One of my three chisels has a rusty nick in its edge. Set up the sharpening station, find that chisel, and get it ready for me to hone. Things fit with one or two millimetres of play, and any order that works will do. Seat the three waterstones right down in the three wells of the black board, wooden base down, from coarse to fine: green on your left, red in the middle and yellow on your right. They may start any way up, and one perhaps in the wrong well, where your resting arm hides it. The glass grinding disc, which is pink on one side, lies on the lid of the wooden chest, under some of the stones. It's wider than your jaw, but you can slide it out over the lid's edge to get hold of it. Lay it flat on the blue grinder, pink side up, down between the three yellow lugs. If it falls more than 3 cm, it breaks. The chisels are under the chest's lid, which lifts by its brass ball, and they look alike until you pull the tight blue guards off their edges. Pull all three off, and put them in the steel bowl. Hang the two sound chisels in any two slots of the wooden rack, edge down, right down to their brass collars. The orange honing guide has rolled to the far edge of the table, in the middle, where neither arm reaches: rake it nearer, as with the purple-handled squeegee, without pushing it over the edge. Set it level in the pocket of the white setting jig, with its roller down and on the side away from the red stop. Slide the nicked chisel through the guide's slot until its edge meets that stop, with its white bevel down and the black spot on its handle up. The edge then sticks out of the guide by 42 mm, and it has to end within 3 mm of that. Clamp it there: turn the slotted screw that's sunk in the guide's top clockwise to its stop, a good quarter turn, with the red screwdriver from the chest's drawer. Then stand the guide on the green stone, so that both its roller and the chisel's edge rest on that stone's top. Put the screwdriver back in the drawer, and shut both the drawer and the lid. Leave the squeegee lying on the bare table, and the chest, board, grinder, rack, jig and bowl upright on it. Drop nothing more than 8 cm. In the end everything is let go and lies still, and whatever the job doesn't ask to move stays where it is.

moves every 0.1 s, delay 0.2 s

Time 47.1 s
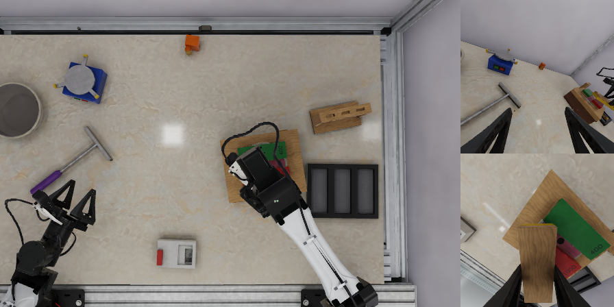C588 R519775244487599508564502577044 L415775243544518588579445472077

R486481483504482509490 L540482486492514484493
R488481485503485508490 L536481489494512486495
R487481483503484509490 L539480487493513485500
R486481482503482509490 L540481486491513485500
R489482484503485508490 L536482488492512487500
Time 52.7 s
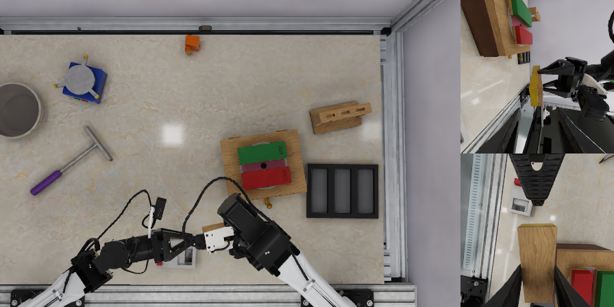C588 R502768216463593493481500598044 L485765212596522515522402504050

L513495508501496497500
L514494508501497497500
L513497507500497497500
L511498506500497497500
L510499506500497497500
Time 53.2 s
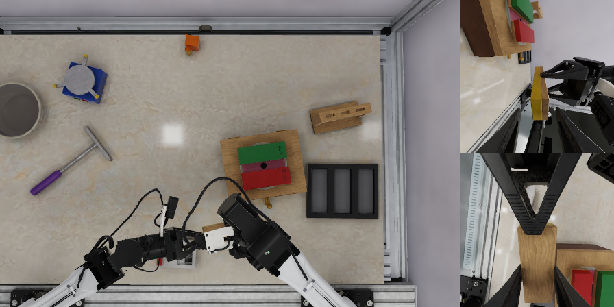C588 R502768216463593493481501598044 L490766213596523515522403504050

L510498506500497497500
L510497506500497497500
L507495506500497497500
L504495505500497497500
L502495504500497497500
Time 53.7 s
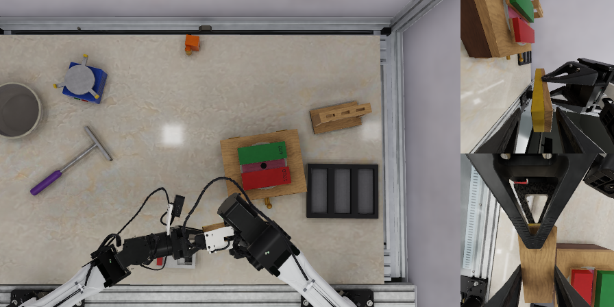C588 R502768216463593493482500598044 L493768214596523515522403504050

L502496504500497497500
L502496504500497498500
L502496504500498498500
L501497503
L501498503
L500499502
